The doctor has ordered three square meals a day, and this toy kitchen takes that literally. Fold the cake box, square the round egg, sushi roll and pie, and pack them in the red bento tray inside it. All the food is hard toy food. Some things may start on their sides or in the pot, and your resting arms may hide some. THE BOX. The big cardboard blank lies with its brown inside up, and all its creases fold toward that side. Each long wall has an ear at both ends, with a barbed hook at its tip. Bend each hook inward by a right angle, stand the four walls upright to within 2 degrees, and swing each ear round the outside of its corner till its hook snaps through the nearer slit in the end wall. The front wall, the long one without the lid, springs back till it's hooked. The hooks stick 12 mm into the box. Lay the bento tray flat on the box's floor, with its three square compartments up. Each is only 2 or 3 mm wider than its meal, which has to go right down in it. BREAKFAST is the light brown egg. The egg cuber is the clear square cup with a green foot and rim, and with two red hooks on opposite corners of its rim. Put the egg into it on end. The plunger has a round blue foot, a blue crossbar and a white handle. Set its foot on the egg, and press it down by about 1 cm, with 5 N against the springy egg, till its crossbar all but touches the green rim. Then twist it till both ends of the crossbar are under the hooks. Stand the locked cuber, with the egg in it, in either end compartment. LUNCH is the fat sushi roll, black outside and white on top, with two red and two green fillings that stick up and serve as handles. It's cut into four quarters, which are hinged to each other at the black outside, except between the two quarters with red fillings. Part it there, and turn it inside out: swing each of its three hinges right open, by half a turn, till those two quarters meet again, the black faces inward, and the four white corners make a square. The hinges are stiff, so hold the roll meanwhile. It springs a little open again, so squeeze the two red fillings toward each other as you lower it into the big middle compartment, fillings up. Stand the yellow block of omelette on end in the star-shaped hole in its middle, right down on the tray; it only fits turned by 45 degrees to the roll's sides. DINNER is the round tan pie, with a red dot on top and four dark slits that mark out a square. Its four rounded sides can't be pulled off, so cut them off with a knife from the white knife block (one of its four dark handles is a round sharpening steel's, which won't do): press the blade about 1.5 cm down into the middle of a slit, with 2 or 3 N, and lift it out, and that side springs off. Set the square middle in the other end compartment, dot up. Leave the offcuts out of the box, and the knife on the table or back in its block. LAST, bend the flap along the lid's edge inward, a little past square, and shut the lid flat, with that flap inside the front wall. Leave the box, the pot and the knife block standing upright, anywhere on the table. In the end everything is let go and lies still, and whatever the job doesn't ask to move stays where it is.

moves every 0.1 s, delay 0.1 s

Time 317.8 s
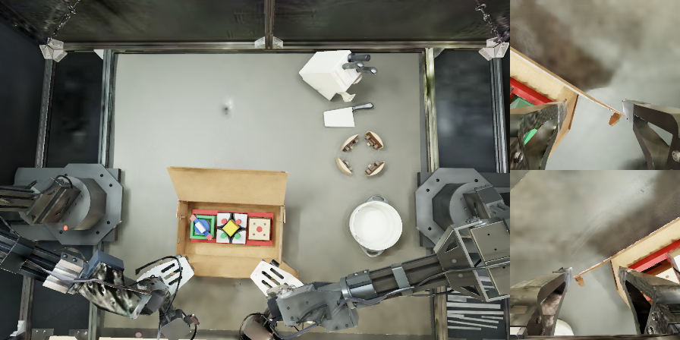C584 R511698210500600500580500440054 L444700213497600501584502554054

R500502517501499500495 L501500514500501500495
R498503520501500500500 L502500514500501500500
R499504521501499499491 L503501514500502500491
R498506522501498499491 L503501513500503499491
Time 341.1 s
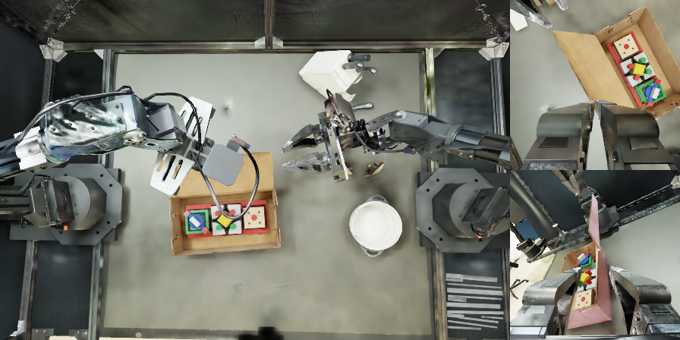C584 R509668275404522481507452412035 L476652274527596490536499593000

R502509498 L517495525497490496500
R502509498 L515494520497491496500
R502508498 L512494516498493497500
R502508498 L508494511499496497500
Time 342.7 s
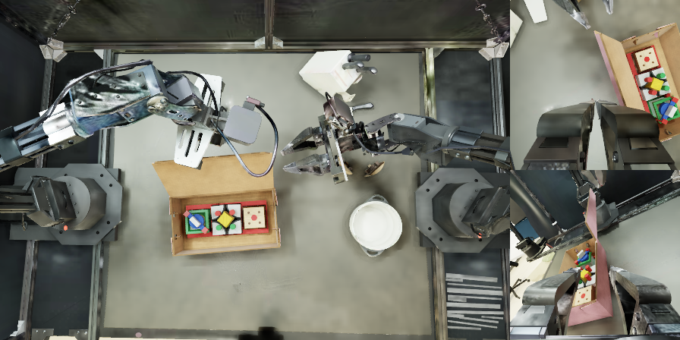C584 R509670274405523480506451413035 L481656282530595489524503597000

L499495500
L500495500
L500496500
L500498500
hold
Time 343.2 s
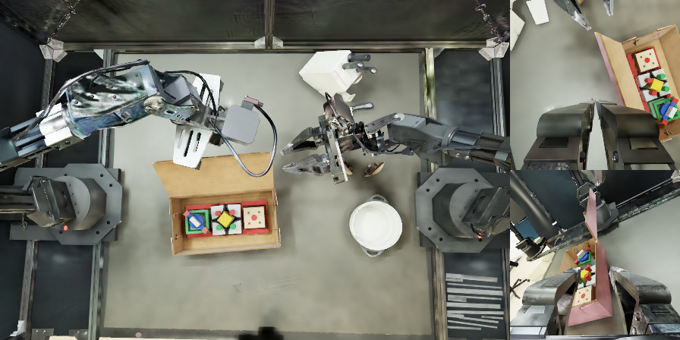C584 R509670274405523480506451413035 L481655282531595490523503597000

hold
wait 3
R492499501 L499504500
R486499499501499501500 L499508500
R481497500 L498510500
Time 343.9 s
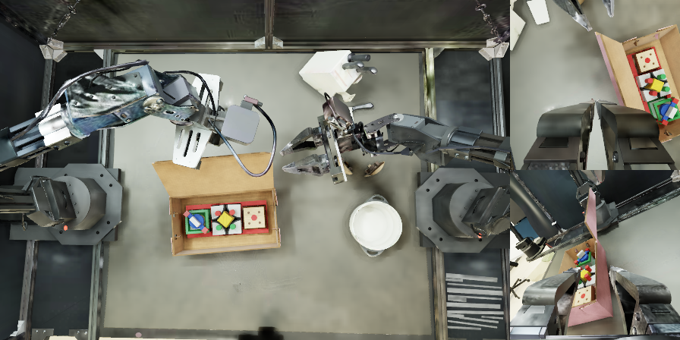C584 R508671274405523480506451413035 L481656282531595490523503597000

R485497500 L499508500
R488499500 L499507500
R489501500 L499506500
R490502499 L499506501
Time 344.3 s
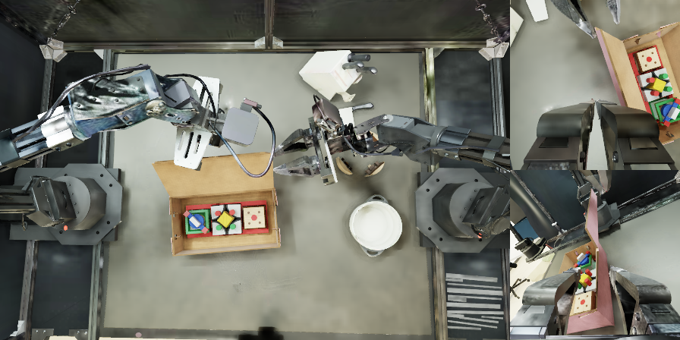C584 R504671273405523480507451413035 L480659282531595490523503597000

R491501500 L499505501
R492501500 L499505501
R492501500499501500500 L499505501
R492501500 L499505501
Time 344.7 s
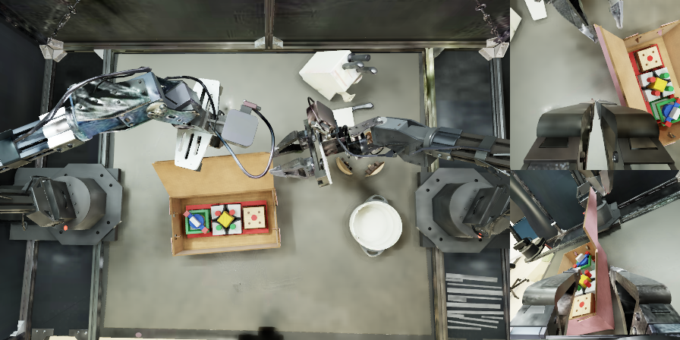C584 R502672273405523480506451413035 L480660281531595490523503597000

R493500499 L499503500
R495499500 L499502500
R497497502
R497498502
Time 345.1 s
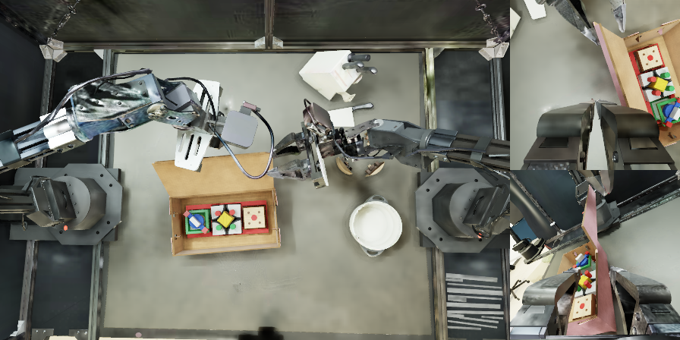C584 R501673272405523480506450414035 L480661281531595490523503597000

R497497502
R498498501
hold
R500499500500499500465
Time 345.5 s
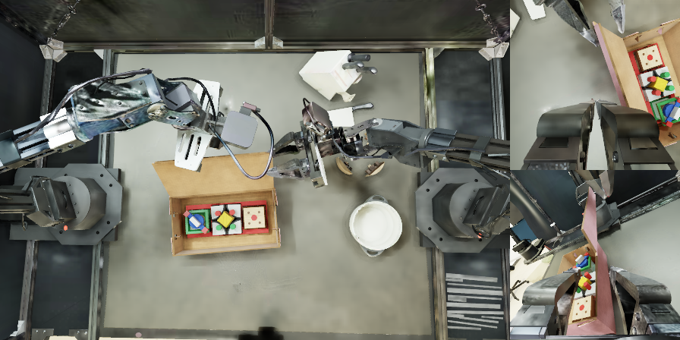C584 R500672272405523480506450413035 L480661281531595490523503597000

R500499500500499500465
R500500501500500500479
hold
hold
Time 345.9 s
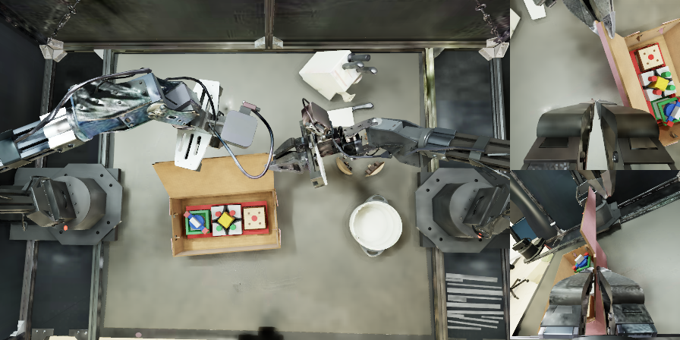C584 R500672272405523480507451413003 L480661282531594490523503597000

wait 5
L501501493
L501502487
L503501481
L503502478
L503501478
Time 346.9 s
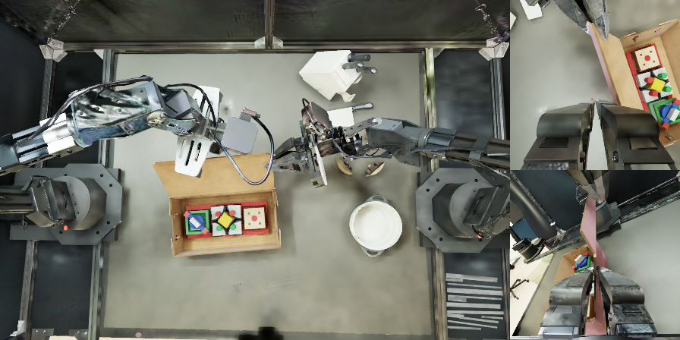C584 R500673272405523480507451413003 L480662277531595490523503597000

L502501479
L503500485
L502503483
L503504482
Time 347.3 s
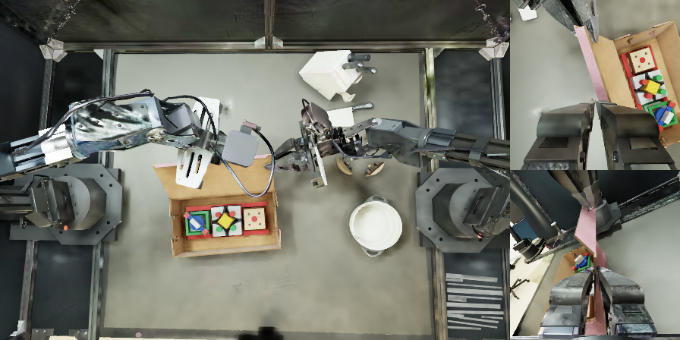C584 R500672272405523479507451413003 L480662274531595491522502598000

L503506482
L503504483
L502507485
L502508488
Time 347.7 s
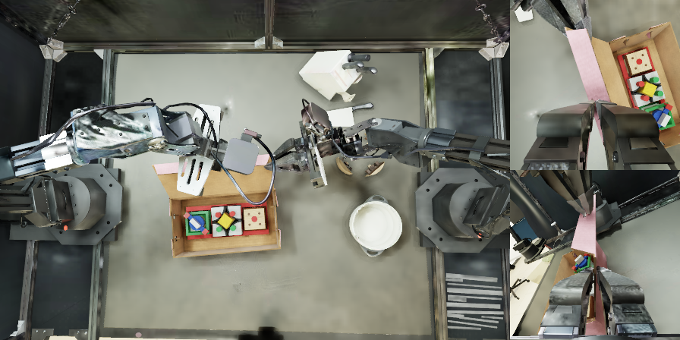C584 R500672272405523480507451413003 L480663271532594491522502598000

L502510490
L502509491
L501507492
L501505492
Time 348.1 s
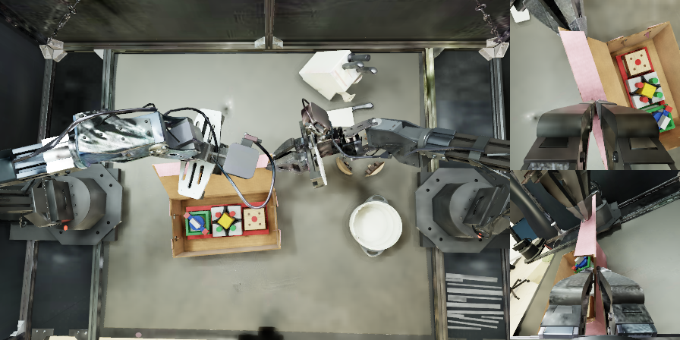C584 R500672272405523480507451413003 L481665270532594491522501597000

L501504492
L501505492
L501504493
L501504496
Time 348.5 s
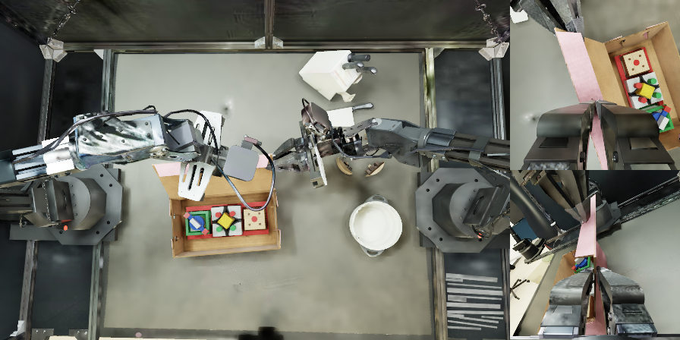C584 R500672272405523480507451413003 L481665269532594491523502597000

L501503499
L500504499
L500503500
L500503500
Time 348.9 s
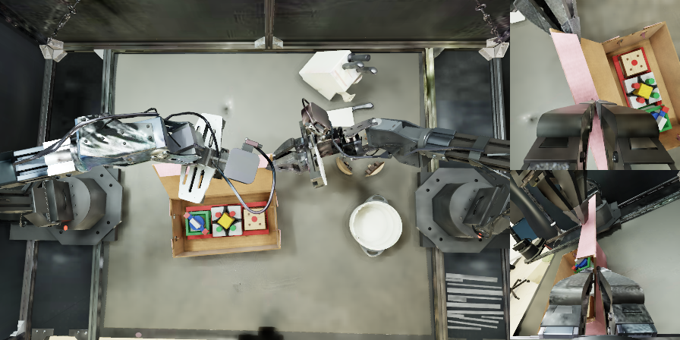C584 R500673272405523480507451413003 L481666268532594490523502597000

L500501500
L500500500
hold
hold
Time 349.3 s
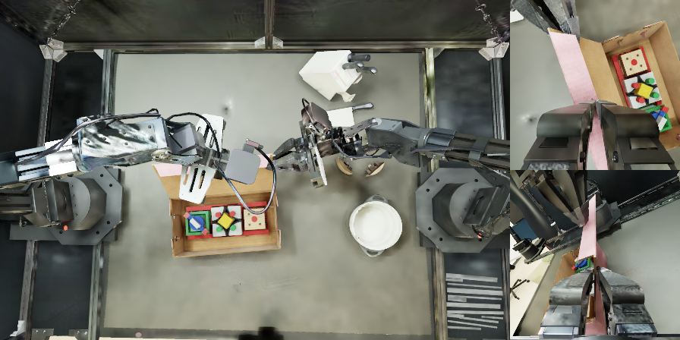C584 R500673272405523480507451413003 L481666268531595490523502597000

L502485499500500498500
L503471496
L504472497500500497500
L500473492500500496500
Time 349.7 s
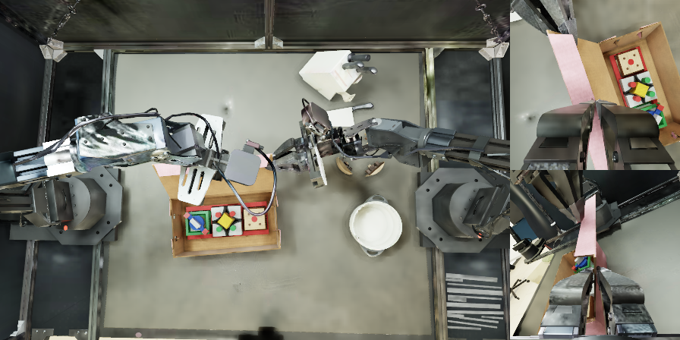C584 R500673272405523480507451413003 L481662267530595489524504597000

L494473488501500496500
R503496493508500501498 L488476482501500497500
R505492486517500502498 L482481479
R505490480523499502498 L480486478
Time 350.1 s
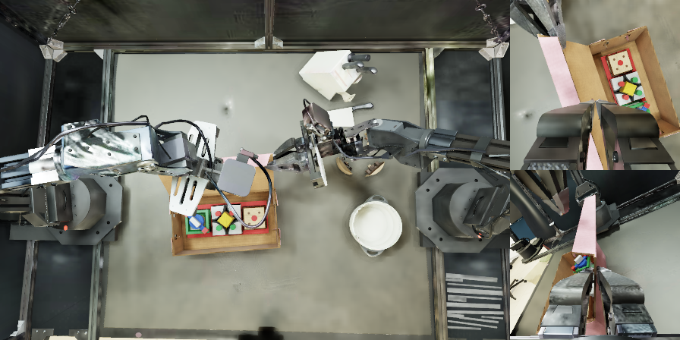C584 R501671272404524483506458409003 L477658261530595489523503597000

R504492476524499502498 L480488478
R503493476524499502498 L484490478
R503496476523499502498 L487492479
R503498476522499501498 L492496479
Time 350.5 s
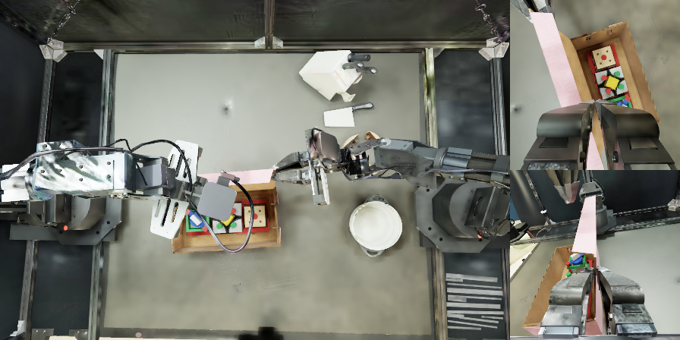C584 R501669265404525490506487401003 L471656253531595490523503597000

R503500476522499501498 L495497480
R504502476522499501498 L499500482500500499500
R504504476522499501498 L501503483
R503508476522499501498 L502505483
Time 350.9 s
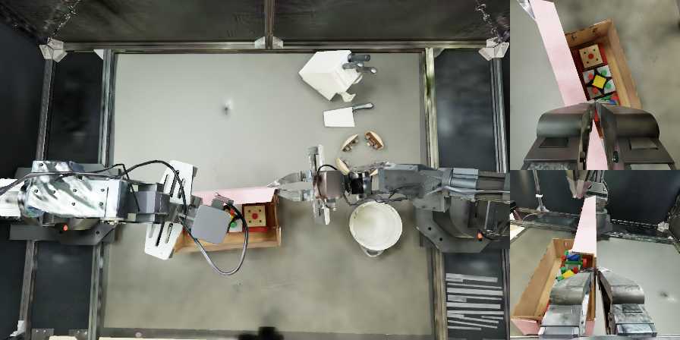C584 R502668258403525498506516401002 L470657245530595489523503597000

R503514476522499499498 L503505483
R503515476521499499498 L503506483
R503516477521499500498 L503507484
R503517478521499500498 L503510488
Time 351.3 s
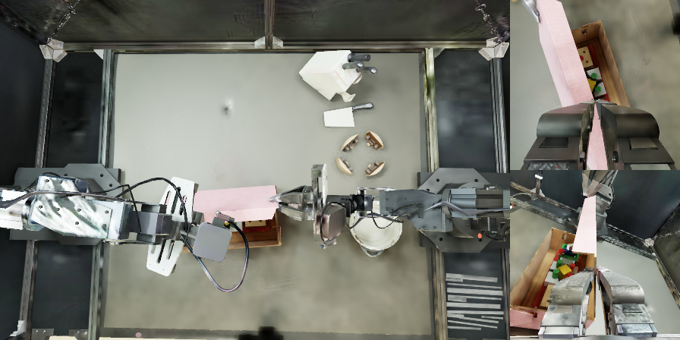C584 R502670251403522505505543410003 L470660239530595489523503597000

R503518478522498500498 L502512492
R503519479522498500498 L502514499
R503519479523498500498 L501515505
R503516484515498499498 L502510506
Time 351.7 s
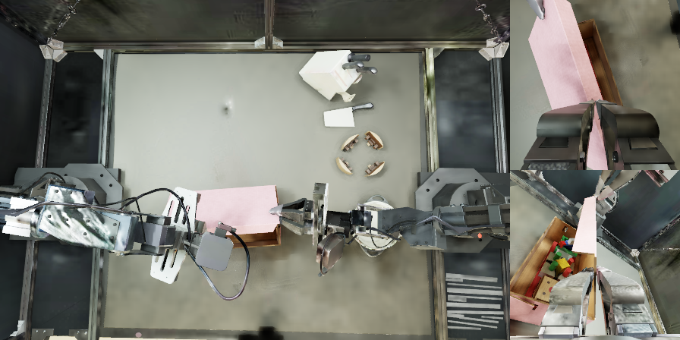C584 R503674246402518511504566425003 L470665236530595489524503597000

R503515486513498499498 L502507510
R503516487514498499498 L502507511
R503516486515498500498 L501508512
R503514489511498499498 L502505509
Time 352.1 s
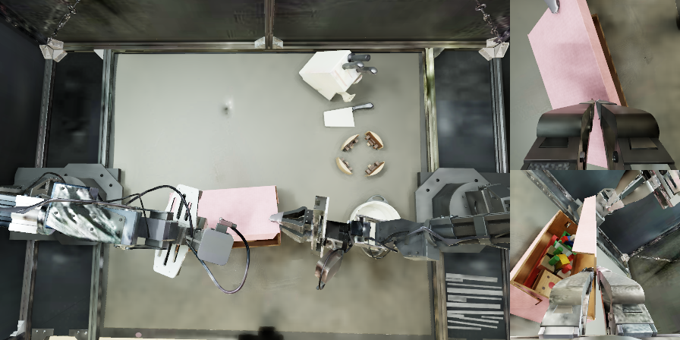C584 R503677243402515514503577436003 L470668238530595489524503597000

R502511490509498499498 L502503508
R501511490509498499498 L502503508
R501510489510498500498 L502504509
R500510489510498500498 L501504508
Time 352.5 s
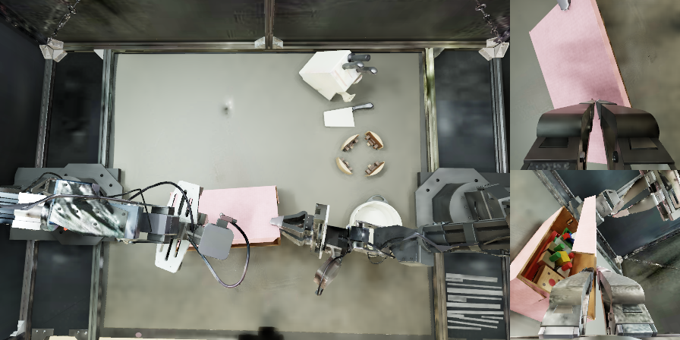C584 R503679241402513516502583444003 L470670240530595489524503597000

R500509489510497500498 L501504508
R499507490508497500498 L501503508
R499505491505497500498 L502501506
R499504492503497500498 L502499505
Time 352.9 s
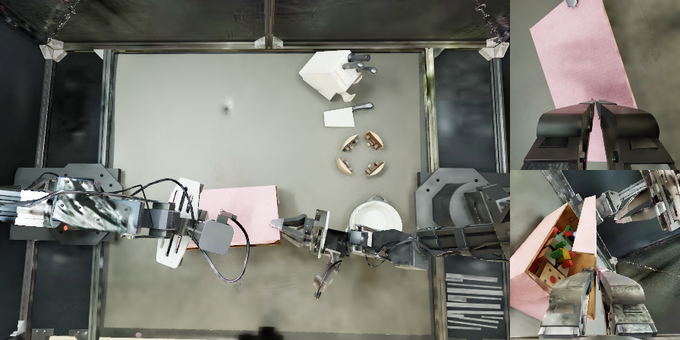C584 R503681240402512517502587451003 L470672241530595489524503597000

R500503492502497499498 L502499503
R499503492 L502499504
R499502492501497500498 L502499504
R500503492 L501499503
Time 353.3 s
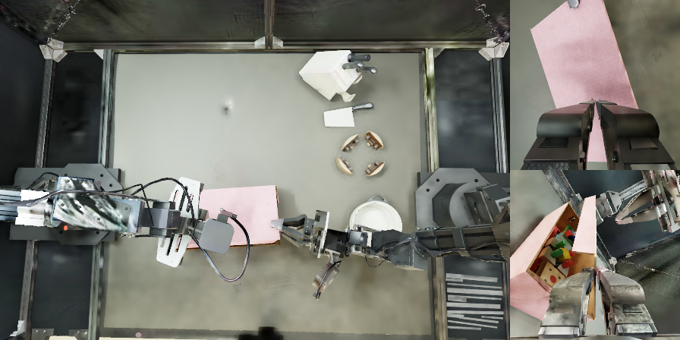C584 R503681240402512517502587452003 L470672242531595490524503597000

R500502494 L501499502
R500501494
R500501495
R500501495
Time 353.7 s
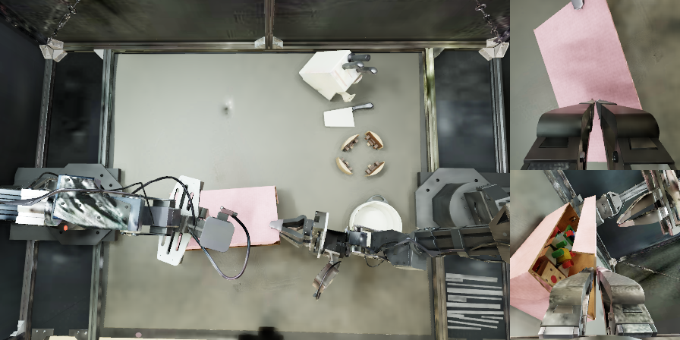C584 R503681240402511516502588452003 L470672242531595490523503597000

R501501496
R501500497
R501500497
hold
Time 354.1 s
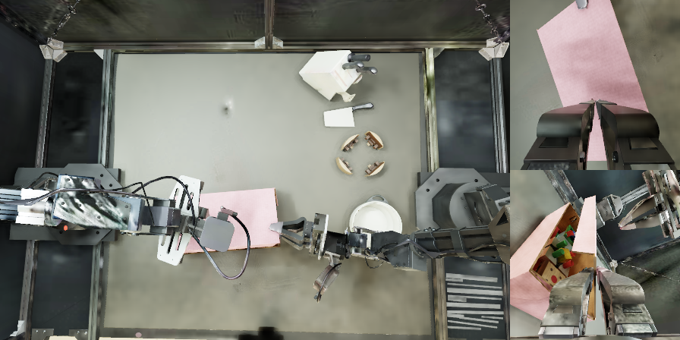C584 R503682238402511515503588452003 L470672242531595490523503597000

hold
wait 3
R500500501500501500514
R500500501500501500512
R500500503500501500508
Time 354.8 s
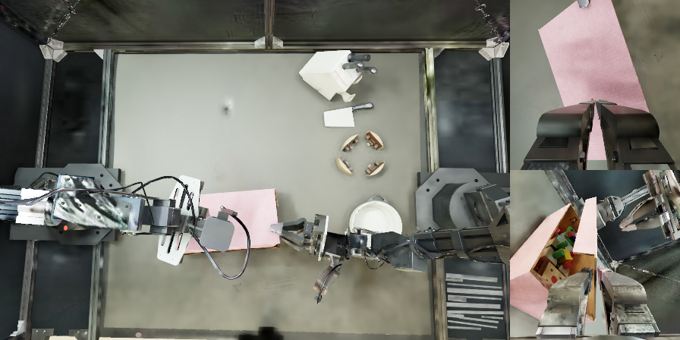C584 R503682237402512514504588452013 L470672242531595490523503597000

R500500506
R499499506
R500501505
R500500504
R500500503
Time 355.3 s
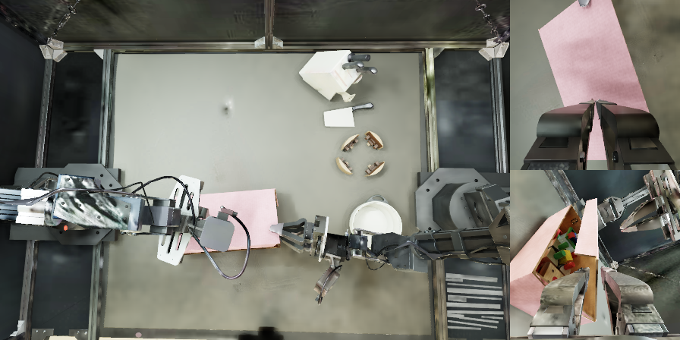C584 R503682237402512514503588452013 L470672242531595490523503597000

R500500502
hold
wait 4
R513496496
R526491494
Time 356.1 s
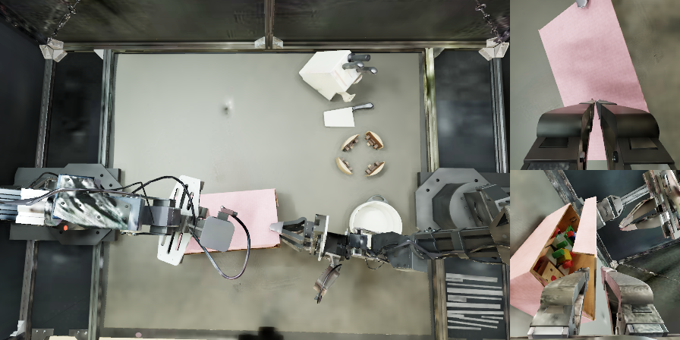C584 R504682239402512516503588452013 L470672242531595490523503597000

R533488488
R535489486
R533491489 L500509494
R532491491 L501518488
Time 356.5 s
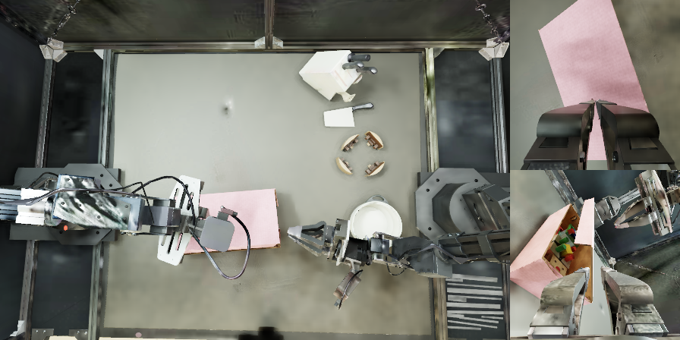C584 R515678235402511516503588452013 L471671242532594490523503597000

R521495494 L500527482
R510498496 L498532480
R503500499 L497532482
R502500499 L496531485
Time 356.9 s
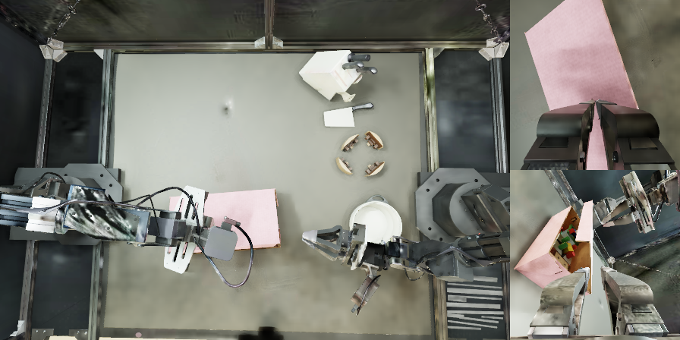C584 R520677234402511516502588452013 L472679236533594489523503597000

R502501498 L496529488
R502500498 L496527490
R501500498 L495527492
L494525493
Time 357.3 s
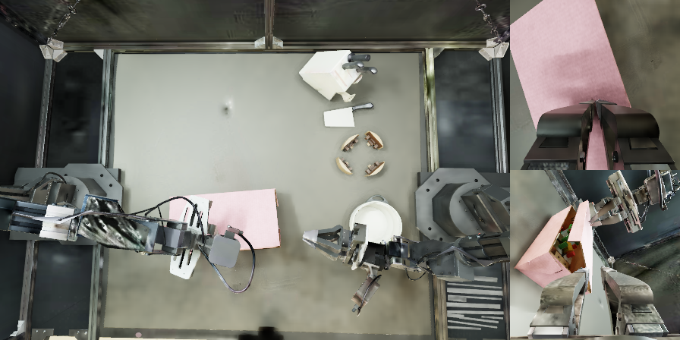C584 R520677234402511516503588452013 L473686233534594490523502597000

L493520495
L493518496
L493518497
L493518496
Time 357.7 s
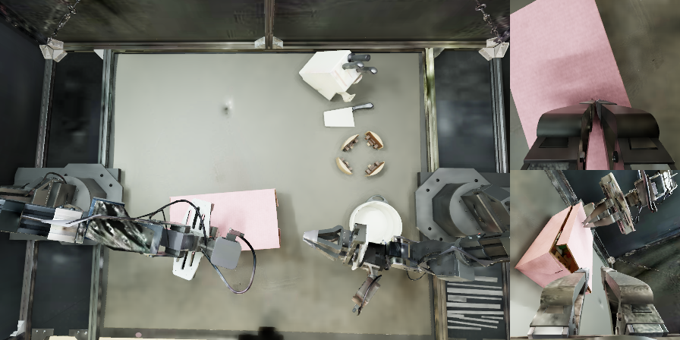C584 R520677234402511515503588452013 L473689232534594490523502597000

L493517497
L492516498
L492516497
L492516497500501503500
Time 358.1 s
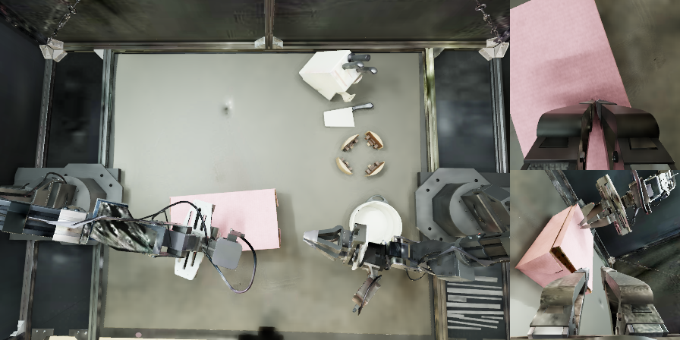C584 R521677234402512515503588452013 L473692232534594490523502597000

L493514498500501503500
L492512498500501503500
L492510499500500503500
L491510499501500503500
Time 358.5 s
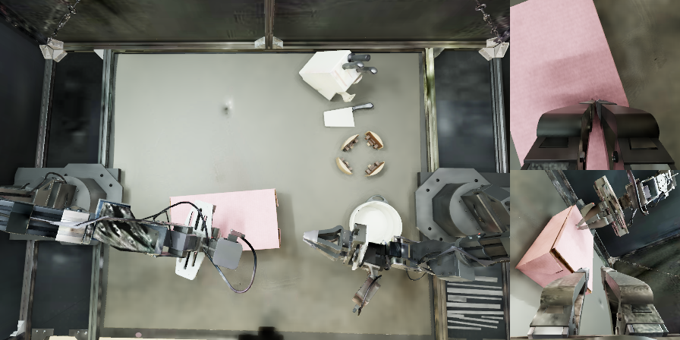C584 R521677234402512515503588452013 L473693231534593489523503597000

L492510499500500503500
L492510499500501503500
L492509499500500503500
L494505499
